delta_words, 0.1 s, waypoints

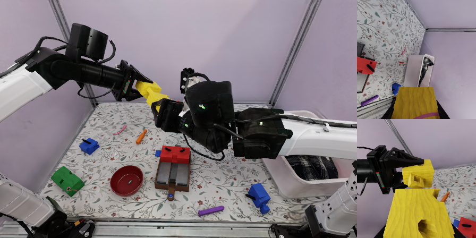R -39 263 358, -60 20 77, 74 51 45, 60. L -103 264 469, 73 51 45, 45 -86 24, 44. Camera 649, 0 64 77, 100 1 0

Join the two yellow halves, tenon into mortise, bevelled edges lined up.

R right 1 down 1 away 2 tipaway 0 close 41 L up 3 near 1 ccw 1 close 44
